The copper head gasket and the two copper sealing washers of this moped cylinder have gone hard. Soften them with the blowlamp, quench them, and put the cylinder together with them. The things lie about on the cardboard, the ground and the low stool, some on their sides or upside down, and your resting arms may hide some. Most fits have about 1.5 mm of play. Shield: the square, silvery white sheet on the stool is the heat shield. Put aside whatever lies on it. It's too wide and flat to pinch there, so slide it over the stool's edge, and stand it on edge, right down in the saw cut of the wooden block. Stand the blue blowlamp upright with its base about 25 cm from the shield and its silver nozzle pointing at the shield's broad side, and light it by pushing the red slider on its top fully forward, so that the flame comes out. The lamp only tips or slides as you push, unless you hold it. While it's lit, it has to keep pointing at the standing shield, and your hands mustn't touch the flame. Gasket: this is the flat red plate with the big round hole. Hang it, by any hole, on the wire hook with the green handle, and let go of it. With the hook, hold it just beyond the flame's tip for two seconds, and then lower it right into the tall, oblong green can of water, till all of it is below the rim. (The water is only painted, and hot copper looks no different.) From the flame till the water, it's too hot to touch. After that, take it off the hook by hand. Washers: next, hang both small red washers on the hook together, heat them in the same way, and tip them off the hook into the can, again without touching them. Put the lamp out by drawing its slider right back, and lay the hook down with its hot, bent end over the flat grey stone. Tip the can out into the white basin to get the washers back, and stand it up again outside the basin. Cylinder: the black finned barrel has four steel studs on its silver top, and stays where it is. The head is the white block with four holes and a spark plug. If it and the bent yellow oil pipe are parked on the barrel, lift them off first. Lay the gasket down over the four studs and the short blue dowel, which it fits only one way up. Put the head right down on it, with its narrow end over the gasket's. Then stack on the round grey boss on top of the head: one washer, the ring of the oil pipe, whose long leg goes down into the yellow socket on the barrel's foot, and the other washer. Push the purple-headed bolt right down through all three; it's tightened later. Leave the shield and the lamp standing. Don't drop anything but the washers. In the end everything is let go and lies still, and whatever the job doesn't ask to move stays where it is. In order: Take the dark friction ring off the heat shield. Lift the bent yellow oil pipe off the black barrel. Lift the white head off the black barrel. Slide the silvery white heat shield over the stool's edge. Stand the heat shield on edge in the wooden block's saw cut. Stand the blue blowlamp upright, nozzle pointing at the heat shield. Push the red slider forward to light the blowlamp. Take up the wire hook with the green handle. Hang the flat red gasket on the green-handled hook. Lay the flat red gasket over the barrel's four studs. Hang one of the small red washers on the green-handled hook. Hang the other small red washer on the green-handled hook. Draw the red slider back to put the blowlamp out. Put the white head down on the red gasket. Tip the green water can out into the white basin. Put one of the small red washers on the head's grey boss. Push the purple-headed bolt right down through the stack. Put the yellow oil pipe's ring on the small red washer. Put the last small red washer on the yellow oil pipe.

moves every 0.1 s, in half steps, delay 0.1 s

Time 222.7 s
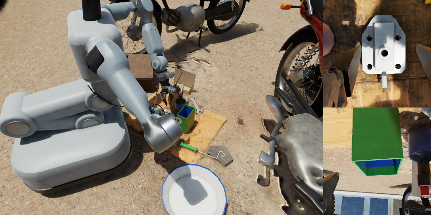C546 R528733458552559562420510559098e502629344 L515744497523596481438500422057e472604568

R502502484 L497516495
R502504484497496499500 L502514496503502498500
R502504484 L502514496
R505502485 L499512496
